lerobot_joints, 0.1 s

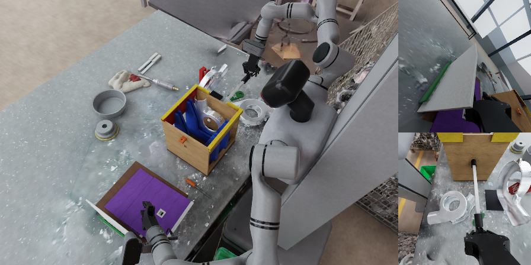R joints 35 48 -127 -76 -69 -75 98, 310 -344 141, 1 26 -97, 100 -4 0, 6. L joints 24 -77 69 73 61 70 -156, 292 452 172, 74 -38 -55, 18 -68 71, 30. Camera -27 595 1090, 31 -46 -83, -83 -56 0
{"right_j1.pos": 34.5, "right_j2.pos": 48.0, "right_j3.pos": -127.2, "right_j4.pos": -76.2, "right_j5.pos": -69.1, "right_j6.pos": -74.6, "right_j7.pos": 97.8, "right_grip.pos": 10, "left_j1.pos": 23.6, "left_j2.pos": -76.5, "left_j3.pos": 68.6, "left_j4.pos": 72.6, "left_j5.pos": 60.8, "left_j6.pos": 70.4, "left_j7.pos": -156.2, "left_grip.pos": 47}

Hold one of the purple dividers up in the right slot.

{"right_j1.pos": 34.5, "right_j2.pos": 48.0, "right_j3.pos": -127.2, "right_j4.pos": -76.2, "right_j5.pos": -69.1, "right_j6.pos": -74.6, "right_j7.pos": 97.8, "right_grip.pos": 10, "left_j1.pos": 27.9, "left_j2.pos": -83.0, "left_j3.pos": 63.5, "left_j4.pos": 69.5, "left_j5.pos": 59.1, "left_j6.pos": 74.7, "left_j7.pos": -152.6, "left_grip.pos": 45}
